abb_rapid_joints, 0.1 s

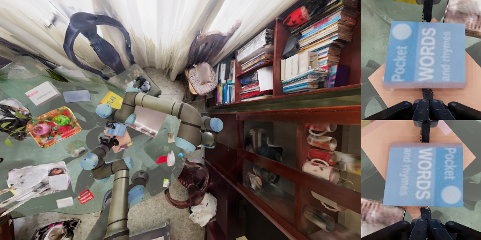R joints 134 -43 65 -112 -75 90, 511 207 47, -15 21 -97, 81 59 1, 0. L joints 73 -86 138 -156 -97 -152, 429 319 43, 15 -21 -97, -81 -59 0, 0. Camera 367 -52 996, -17 -16 -97, -59 -77 23
T_ROB_R: MoveAbsJ [134.0,-42.8,64.8,-112.2,-75.4,90.4], vmax, fine, tool0;
T_ROB_R: g_MoveTo 0.0;
T_ROB_L: MoveAbsJ [73.0,-86.2,138.2,-155.7,-97.0,-151.7], vmax, fine, tool0;
T_ROB_L: g_MoveTo 0.0;

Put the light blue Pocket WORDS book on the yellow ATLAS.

T_ROB_R: MoveAbsJ [134.4,-42.5,64.6,-112.2,-75.4,90.7], vmax, fine, tool0;
T_ROB_R: g_MoveTo 0.3;
T_ROB_L: MoveAbsJ [72.8,-85.8,137.9,-155.8,-96.9,-151.9], vmax, fine, tool0;
T_ROB_L: g_MoveTo 0.3;
